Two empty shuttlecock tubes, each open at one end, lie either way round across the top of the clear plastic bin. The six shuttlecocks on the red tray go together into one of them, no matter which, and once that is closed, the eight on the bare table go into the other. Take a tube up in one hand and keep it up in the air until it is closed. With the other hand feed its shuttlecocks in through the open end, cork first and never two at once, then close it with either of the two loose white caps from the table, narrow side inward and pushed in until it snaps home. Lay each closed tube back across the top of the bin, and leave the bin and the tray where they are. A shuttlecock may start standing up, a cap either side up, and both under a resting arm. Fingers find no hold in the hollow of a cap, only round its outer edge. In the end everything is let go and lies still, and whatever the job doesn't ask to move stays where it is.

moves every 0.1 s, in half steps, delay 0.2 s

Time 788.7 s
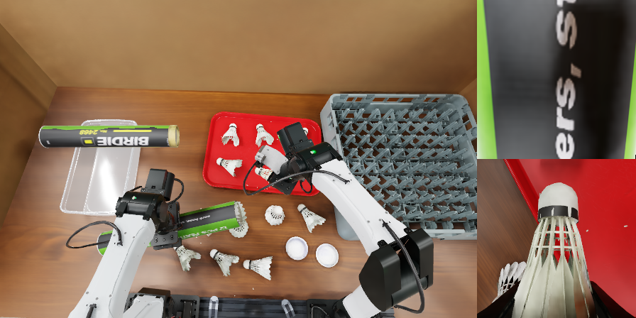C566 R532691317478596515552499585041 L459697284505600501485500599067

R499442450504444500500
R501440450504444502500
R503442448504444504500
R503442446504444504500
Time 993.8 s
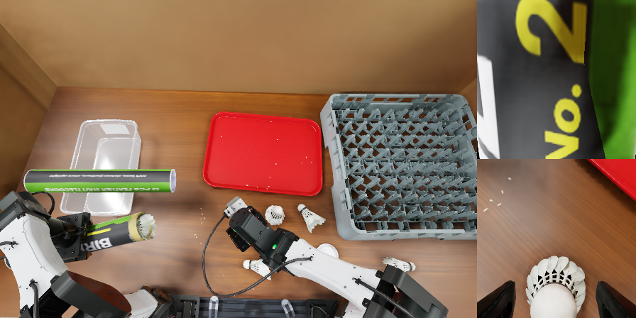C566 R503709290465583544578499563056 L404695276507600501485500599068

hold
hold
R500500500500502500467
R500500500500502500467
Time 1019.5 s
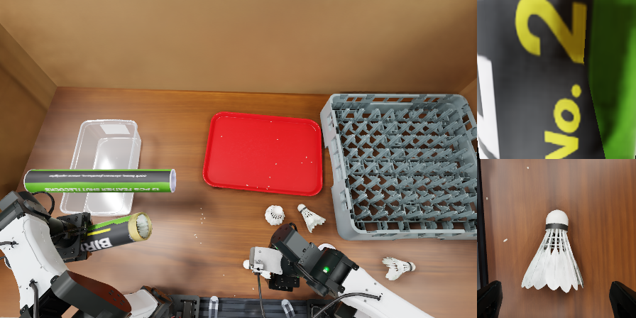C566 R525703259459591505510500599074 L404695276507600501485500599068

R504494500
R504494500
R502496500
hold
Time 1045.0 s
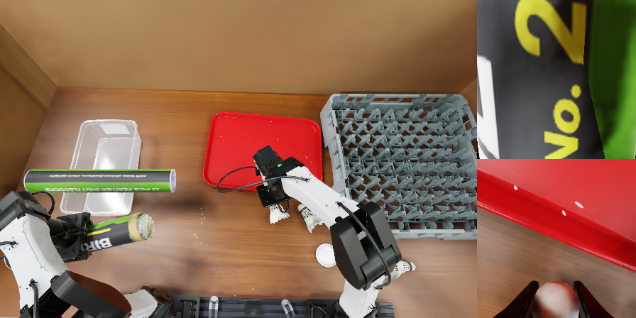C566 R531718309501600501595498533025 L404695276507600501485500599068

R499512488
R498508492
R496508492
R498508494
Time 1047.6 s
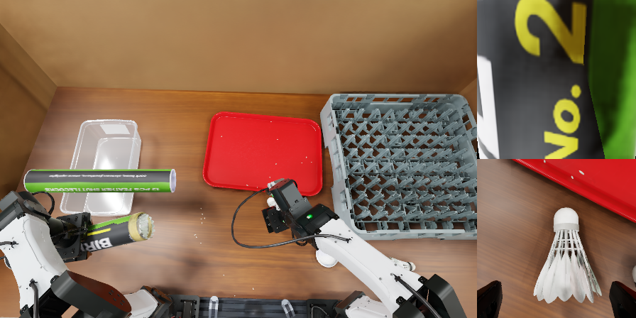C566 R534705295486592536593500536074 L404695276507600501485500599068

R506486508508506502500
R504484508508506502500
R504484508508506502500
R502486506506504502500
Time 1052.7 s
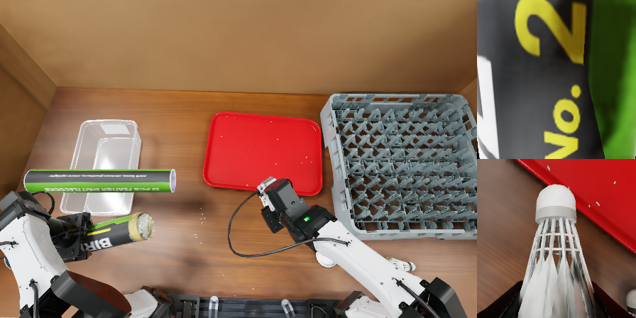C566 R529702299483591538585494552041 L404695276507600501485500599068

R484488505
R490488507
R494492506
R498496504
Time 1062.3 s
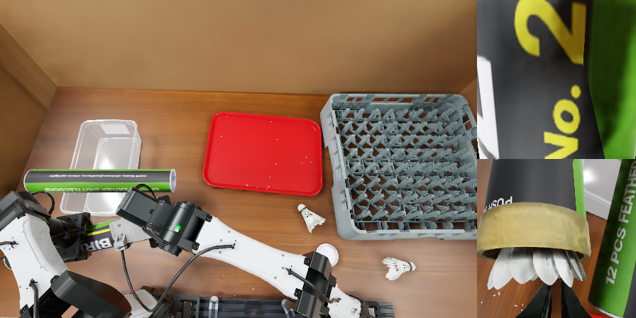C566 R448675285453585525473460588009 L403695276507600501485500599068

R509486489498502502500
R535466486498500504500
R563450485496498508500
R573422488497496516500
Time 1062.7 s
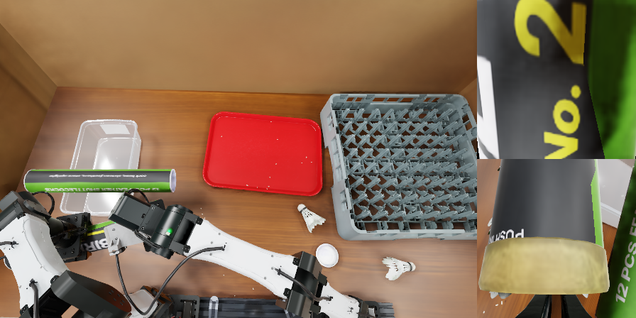C566 R447677283454586523472461588009 L403695276507600501485500599068

R552434497499498514500
R524466499498498508500
R502502494
R498522492496496496500
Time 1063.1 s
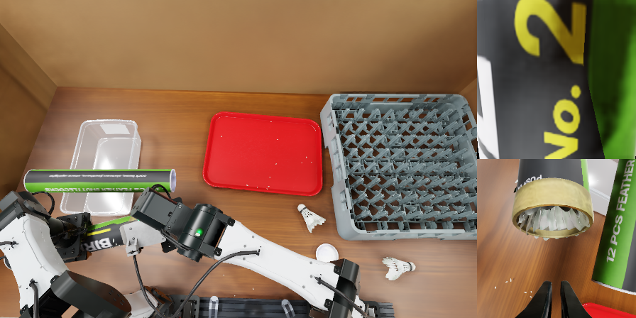C566 R457666282448583523475460588009 L403695276507600501485500599068

R496516494
R496514496
R498514498
R498514498
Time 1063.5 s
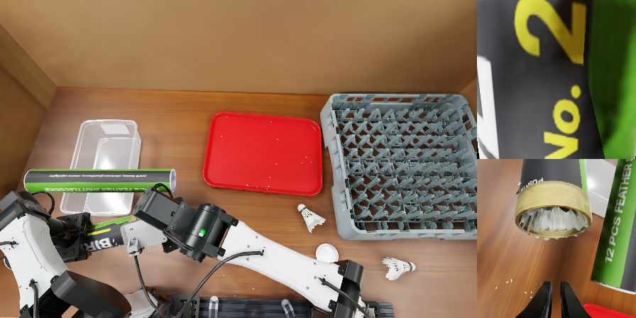C566 R458666282448583522474461588009 L403695276507600501485500599068

R498512498
R498508500
R498508500
R498508500
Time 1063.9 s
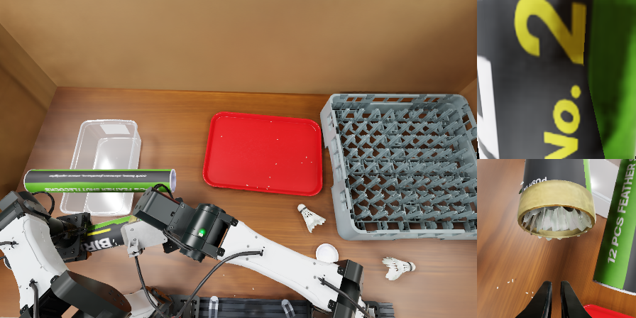C566 R458667282448583521473461588009 L403695276507600501485500599068

R498508500
R498508500
R498506500
R498504500
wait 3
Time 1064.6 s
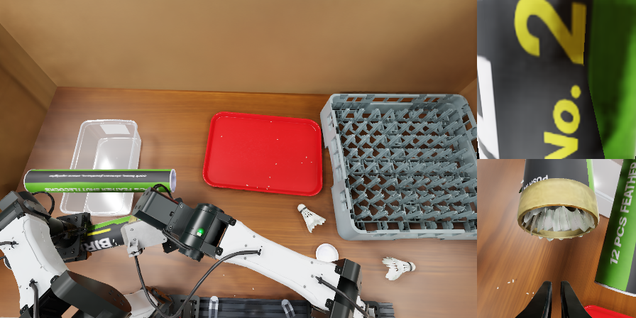C566 R457668282449583521473462588009 L403695276507600501485500599068

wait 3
R523498519498508500540
R546500540496514500540
R567500555494522500535
R559484547496520504518
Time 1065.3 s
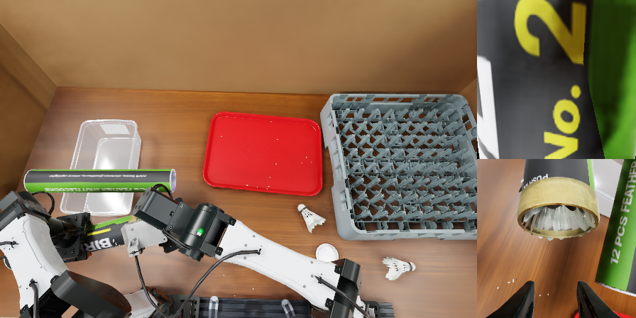C566 R458669282450584520473462589039 L403695276507600501485500599068

R560462539498520508508
R566456535499520510500
R578462542497524510500
R562466535497520510500
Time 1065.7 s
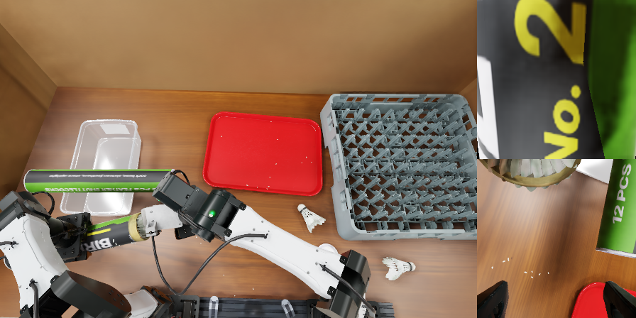C566 R469673291455587522481467592065 L403695276507600501485500599068

R564470531497522510500
R567476527494522508500
R582476532494526508500
R565472525496522508500
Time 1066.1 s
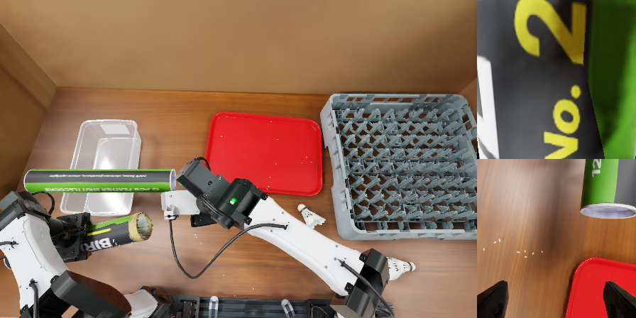C566 R479674298457587524492470595065 L403695276507600501485500599068

R565474521499522510500
R571478516497522510500
R587482522494526508500
R567476517496522508500
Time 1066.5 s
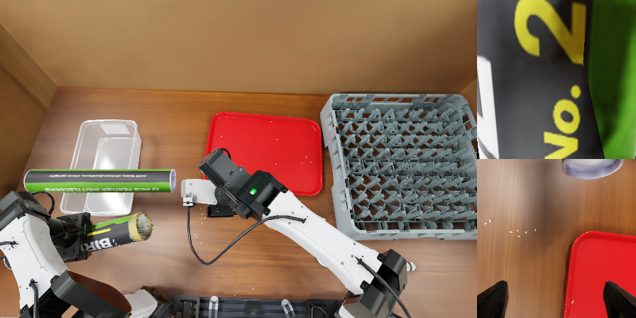C566 R490675302460588526502473596065 L403695276507600501485500599068

R565480513498522508500
R572486506496524508500
R589490511494528508500
R567482509499524510500
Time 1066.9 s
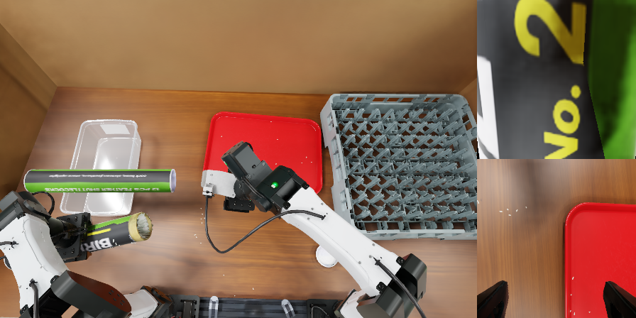C566 R501676305463589527514476596065 L403695276507600501485500599068

R564484503499524510500
R570490498497524510500
R586494500494530508500
R566488501498524508500
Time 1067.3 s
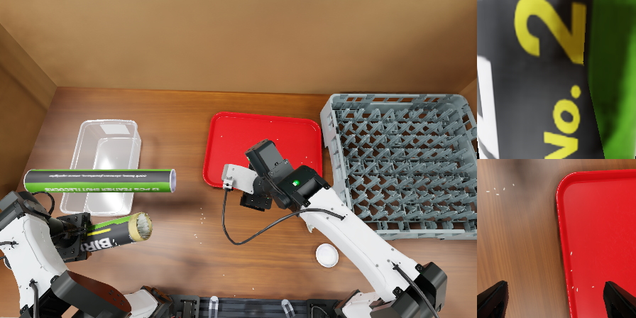C566 R511677307465589529524479595065 L403695276507600501485500599068

R564492495498524508500
R570498490499526510500
R585502488496530508500
R564494489498524508500
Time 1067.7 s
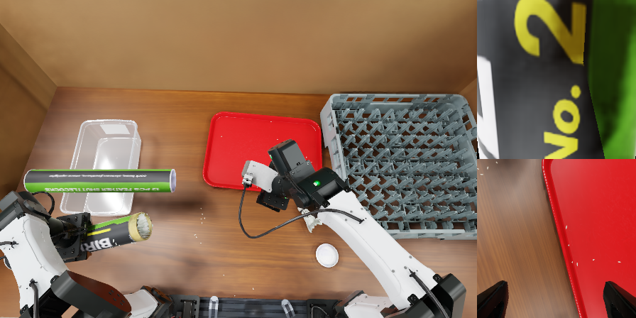C566 R523679308467590530536483591065 L403695276507600501485500599068

R559498485498524508500
R565506479497526510500
R579510476495532510500
R557502483498524508500
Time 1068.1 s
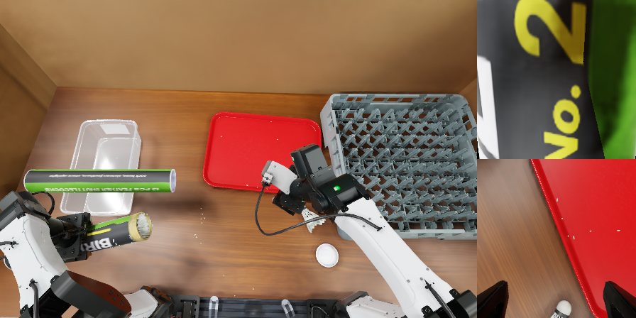C566 R534682306470590531548486586065 L403695276507600501485500599068

R553504479498524508500
R559510471499528510500
R574516464497534510500
R551506475500524508500
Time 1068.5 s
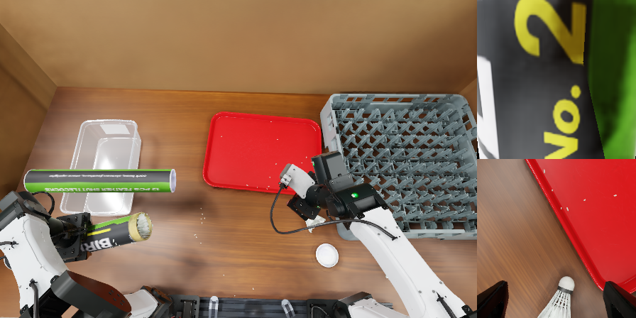C566 R545686303472591532560491580065 L403695276507600501485500599068

R545510474500524508500
R548518467499528510500
R558524459497532510500
R541512472498524508500
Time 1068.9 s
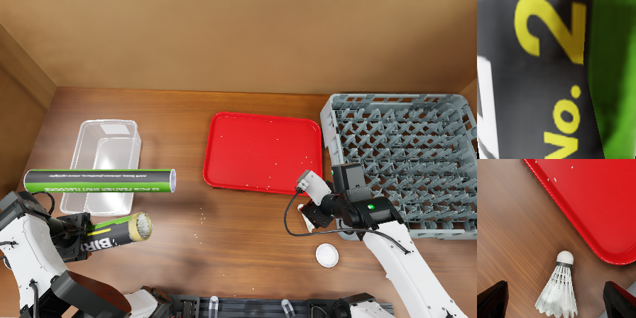C566 R554690299474591533571494571065 L403695276507600501485500599068

R521518481500516506500
R511524487502512506500
R511530485500510506500
R511524487502510504500
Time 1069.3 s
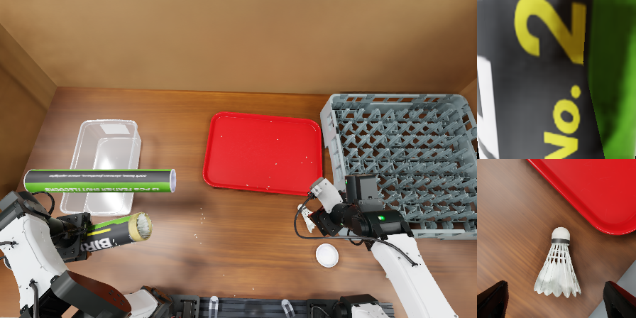C566 R561694295476591534578497562065 L403695276507600501485500599068

R507516490502508504500
R508512492502508504500
R508510494502508504500
R506510494502508504500
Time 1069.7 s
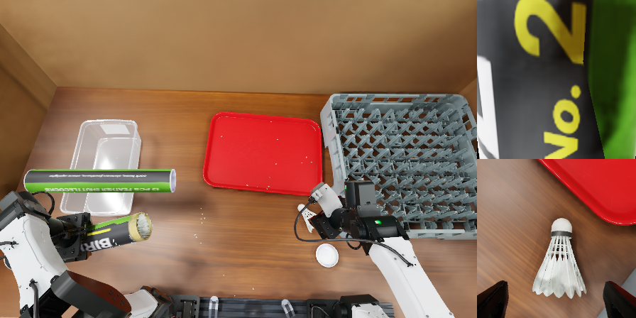C566 R562699293476591533580499560065 L403695276507600501485500599068

R506510492502506504500
R506510494502506504500
R506506494502506502500
R504500496502504502500
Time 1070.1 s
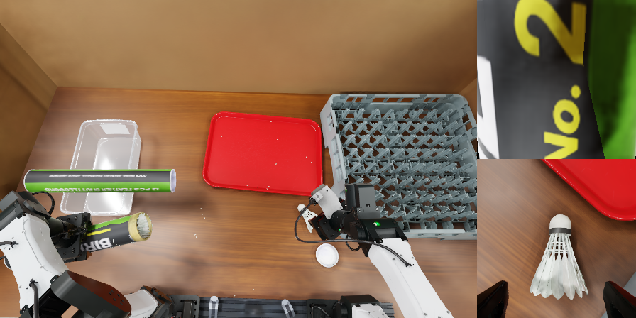C566 R563702293476591534581499559065 L403695276507600501485500599068

R504498496
R502496498504504502500
R502496496
R502496496
R502494498
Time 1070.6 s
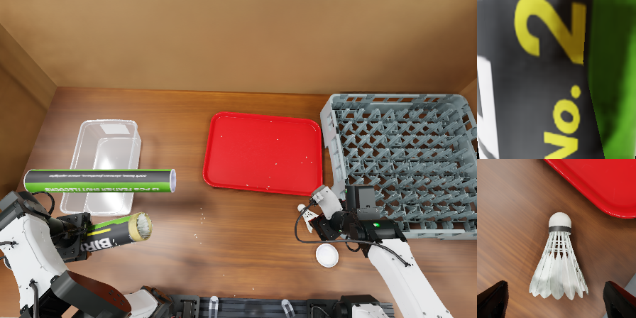C566 R563703292476591534581499559065 L403695276507600501485500599068

R502496500
hold
hold
hold
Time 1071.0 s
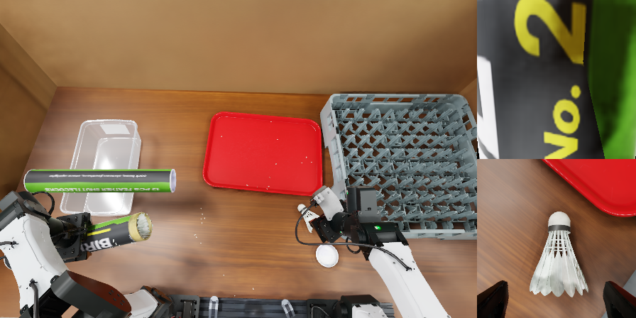C566 R563702292476590535582499557065 L403695276507600501485500599068

hold
R502530500490502493508
R504552498479502487508
R508560494475502485500
R506556496483502487500
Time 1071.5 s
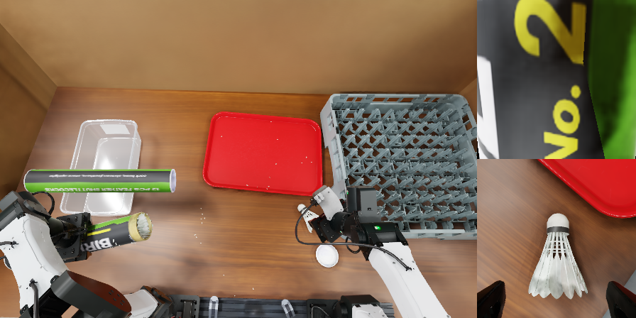C566 R564705292477592533583500556073 L403695276507600501485500599068

R504546500491500488500
R502548494491500490500
R501544490490498493500
R500536492492498492500
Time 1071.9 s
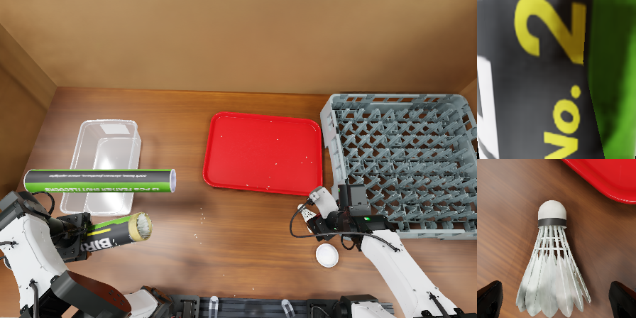C566 R564711293481594529584500555073 L403695276507600501485500599068

R500532494494498492500
R500530494494498494500
R500530492494498494500
R500528492492496494500
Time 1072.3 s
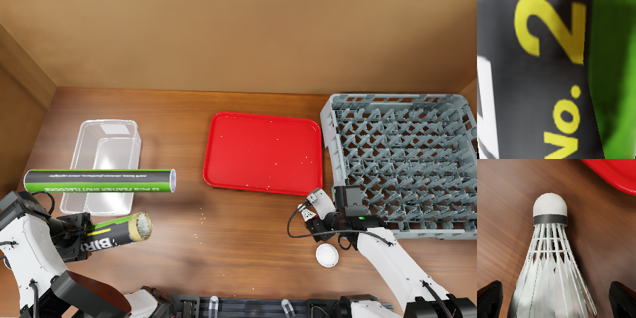C566 R564716293482595527584500554073 L403695276507600501485500599068

R500526492492498494500
R500520492494496494500
R500514494496496494500
R500512494496496494500
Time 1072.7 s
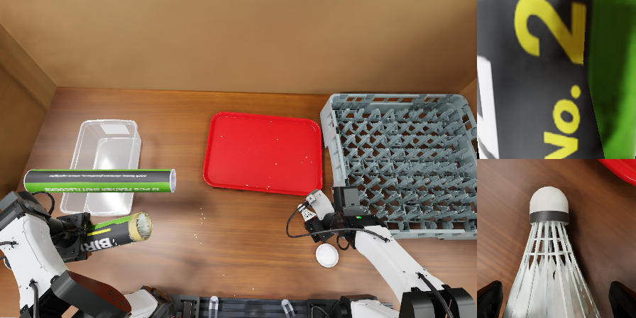C566 R564719292483595526584501554073 L403695276507600501485500599068

R500512494496496494500
R500512494496496494500
R500512494496496494500
R500510496498498496500
R500506498
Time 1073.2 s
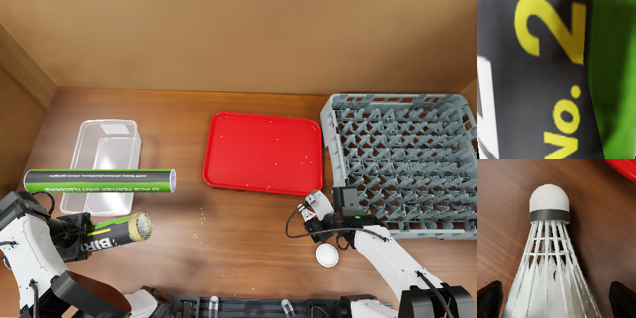C566 R564720292484596524584500555073 L403695276507600501485500599068

hold
hold
hold
R498498500500500500464
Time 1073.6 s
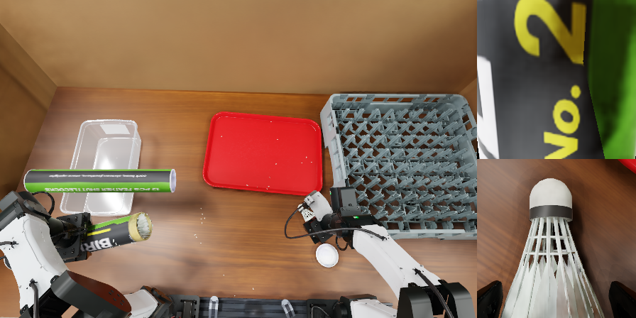C566 R565720292485596524583499555073 L403695276507600501485500599068

R498498500500500500464
R500498500500500500483
R500498500500500500495
R500498500500500500495
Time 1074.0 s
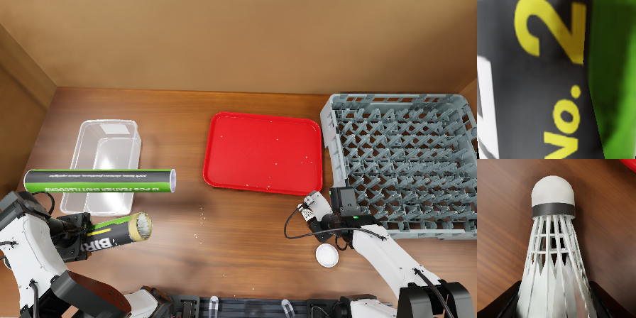C566 R564720292485596524583499555043 L403695276507600501485500599068

R500498500500500500495
R497458518508498500505
R494420534514498501500
R480400537512490497500
R466396540512482495500
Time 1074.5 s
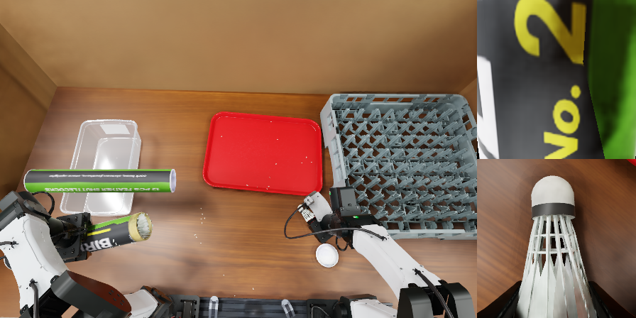C566 R564719290485596522583500556042 L403695276507600501485500599068

R454410542512474491500
R449418553516470491500
R465440550516478493500
R486468533510488495500
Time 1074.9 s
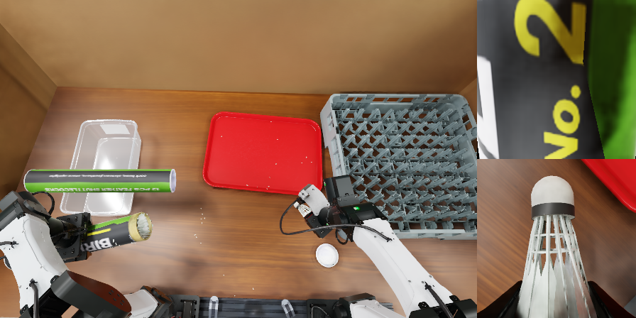C566 R557705295485596522576497565042 L403695276507600501485500599068

R501486516504496496500
R501486514504496498500
R499484516506496500500
R499484516506498500500
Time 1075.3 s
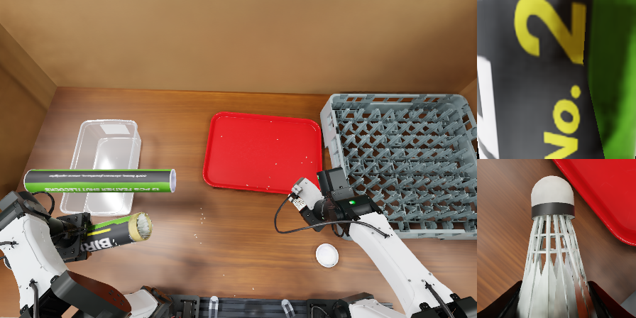C566 R556703297486596523573494568042 L403695276507600501485500599068

R499486514
R500492508
R500496504
hold
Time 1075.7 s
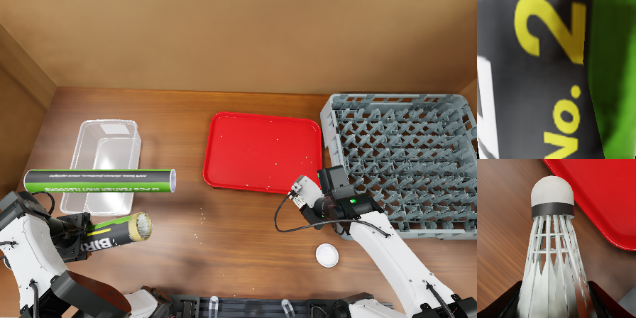C566 R555701298486596525572492569042 L403695276507600501485500599068

hold
R477486511502488498500
R451472523506476494500
R443468527508472494500
R439468523510472493500
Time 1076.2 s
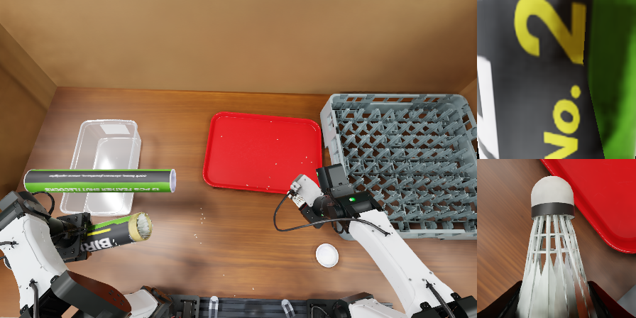C566 R552699300486596525568491573042 L403695276507600501485500599068

R437470519510470491500
R437472517510472491500
R435470515510472491500
R433470513510470491500
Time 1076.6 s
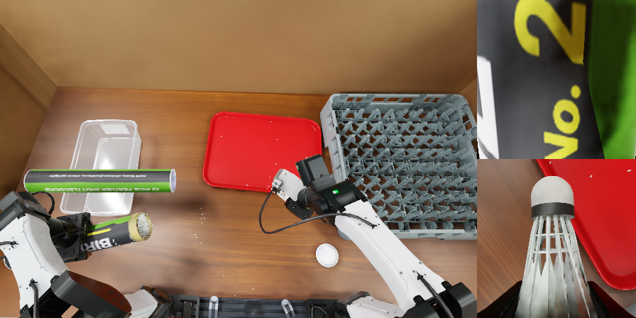C566 R542694304485595527556486582041 L403695276507600501485500599068

R435472511510472491500
R432472508510470493500
R430472502510470491500
R428472502510470493500
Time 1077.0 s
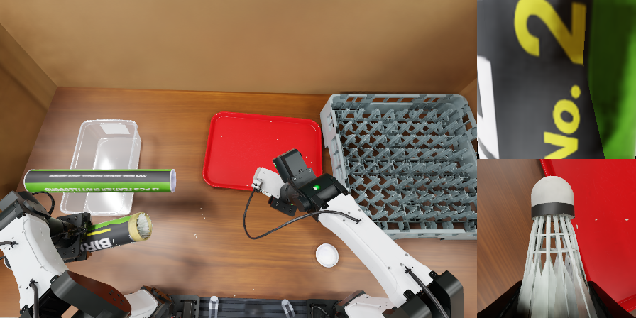C566 R529688306483594530539479590041 L403695276507600501485500599068

R424472496512472493500
R426472494512472493500
R425472490512472493500
R425474486512472493500
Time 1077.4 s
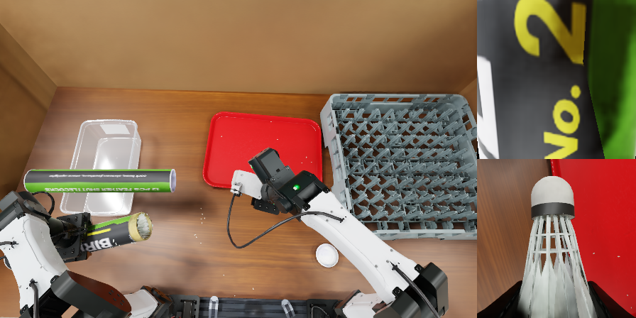C566 R516683305480593532522473594041 L403695276507600501485500599068

R425476482510472493500
R425476480510472493500
R451484488508480496500
R451484485510480495500
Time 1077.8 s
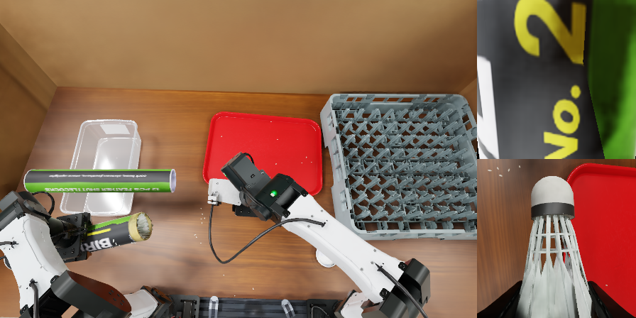C566 R504678303478592533507468594041 L403695276507600501485500599068

R445482477510478493500
R428478468512474495500
R451488479508482496500
R455488476508482496500
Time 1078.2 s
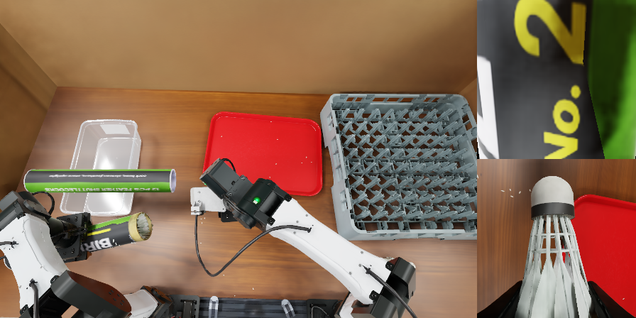C566 R494675299475591534495463593041 L403695276507600501485500599068

R451486473508480496500
R432480461512476497500
R452488470508482498500
R451498475506488496500
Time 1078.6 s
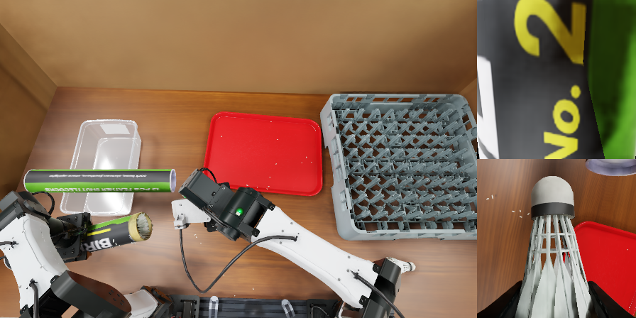C566 R485672294472589535483459590041 L403695276507600501485500599068

R443504479506490496500
R424508472506488498500
R421518474504492498500
R423524482
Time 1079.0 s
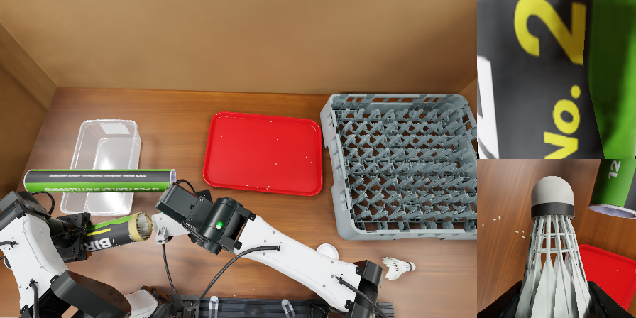C566 R475670289469588535474456586041 L403695276507600501485500599068

R427528490
R450524493
R456520494500506500500
R462514496500506502500
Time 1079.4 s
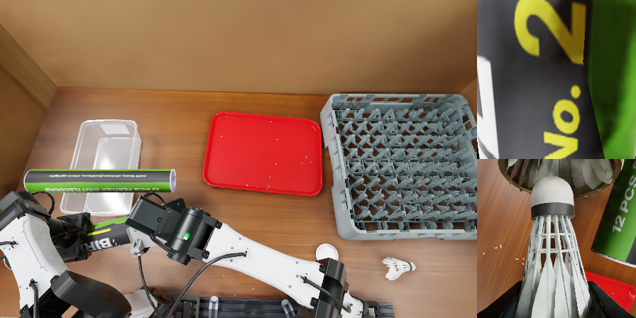C566 R461674285469588535469456584041 L403695276507600501485500599068

R460512496500506502500
R468516494498506500500
R472516495500506500500
R476514495500506502500
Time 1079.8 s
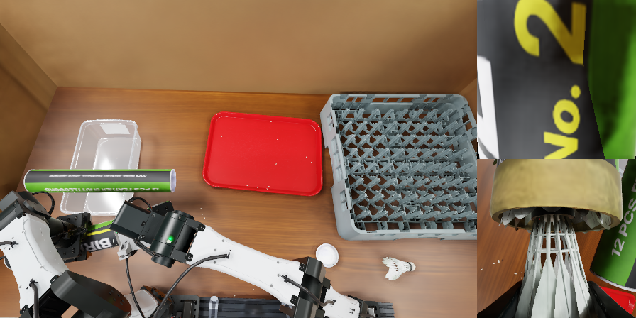C566 R455675285469588535469455584041 L403695276507600501485500599068

R480512497
R482512497
R482514497
R482516495
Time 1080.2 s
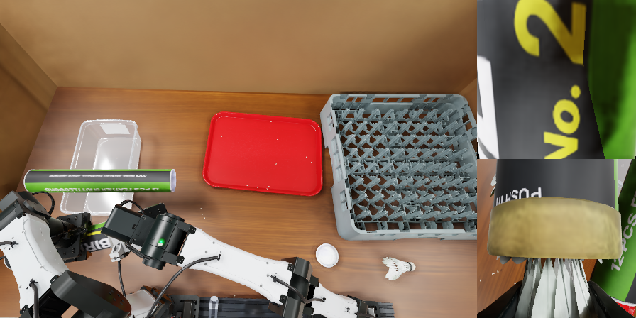C566 R451676284468588536470455584041 L403695276507600501485500599068

R486514495
R492512496
R496510498
R498510498
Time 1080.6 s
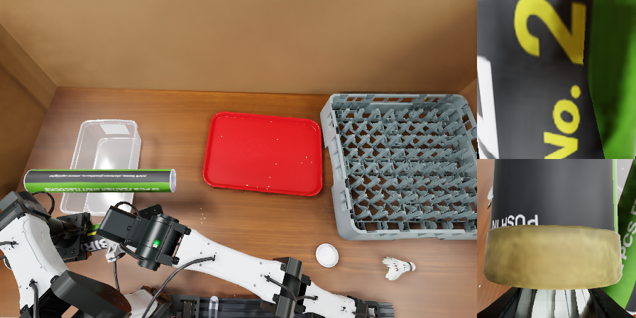C566 R449677284468588536470455584041 L403695276507600501485500599068

R498510498
R498510496
R498510498
R498510498
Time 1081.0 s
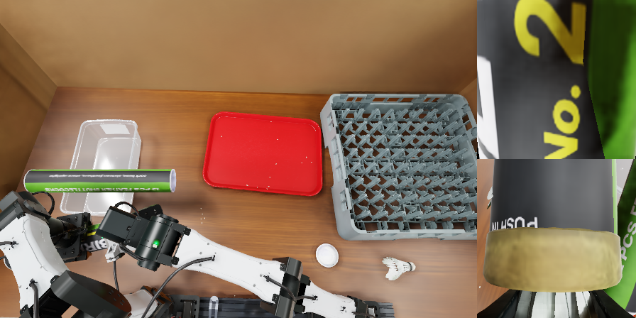C566 R449677284468588536471455584041 L403695276507600501485500599068

R498508500
R500508500
R500506500
R500506500
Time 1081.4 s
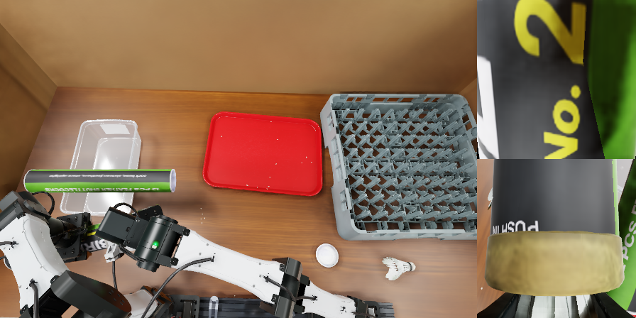C566 R449677284469588536472455585041 L403695276507600501485500599068

R500506500
R500506500
R500506500
R500506500
R500504500
R500504500
R500504500
R500502500500500498540
R502502500500500498540
R502494500500500500523
R502476500
